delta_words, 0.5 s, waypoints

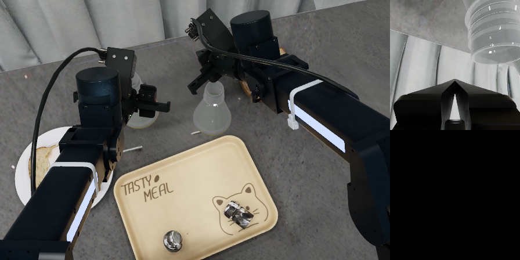R 11 684 468, -55 61 57, -71 2 -71, 0. L -120 688 399, 12 61 78, -99 0 16, 43. Camera 839, 0 91 41, 100 0 0

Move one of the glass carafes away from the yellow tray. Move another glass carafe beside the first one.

R right 2 up 6 near 4 tipaway 0 open 29 L left 5 down 10 away 20 tipnear 1 close 43
